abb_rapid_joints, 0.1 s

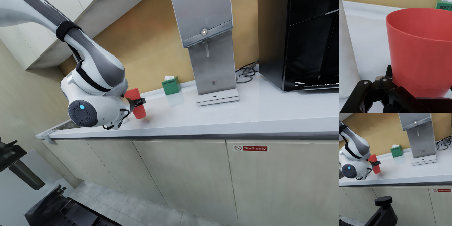R joints -17 3 5 -153 139 124 14, 551 1 95, 89 36 -26, 38 -93 0, 75. Camera 111 -437 222, 80 47 -37, 37 -87 -31
MoveAbsJ [-16.5,2.7,5.3,-152.8,139.4,124.3,14.3], vmax, fine, tool0;
g_MoveTo 75.4;

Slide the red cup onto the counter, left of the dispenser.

MoveAbsJ [-16.3,4.2,5.4,-152.7,140.3,123.3,12.9], vmax, fine, tool0;
g_MoveTo 64.9;
